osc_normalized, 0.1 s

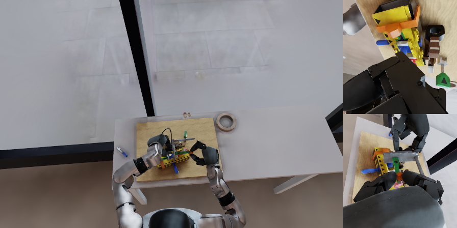R 316 -104 179, 34 79 -51, 89 -8 45, 9, tips -10 68 124, -10 86 122, -47 34 57. L 345 2 138, -21 -64 -74, 97 -6 -23, 15, tips 23 67 119, 27 89 124, 51 33 44. Camera -41 -21 1173, 49 0 -87, -3 -100 -2

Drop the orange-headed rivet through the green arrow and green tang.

[0.003, 0.059, 0.001, 0.077, 0.005, -0.029, 1.00, 0.000, 0.000, 0.000, 0.000, 0.000, 0.000, 0.000, 0.000, 0.000, 0.000, 0.000, 0.000, 0.000, 0.000, 0.000, 1.00, 0.000, 0.000, 0.000, 0.000, 0.000, 0.000, 0.000, 0.000, 0.000]
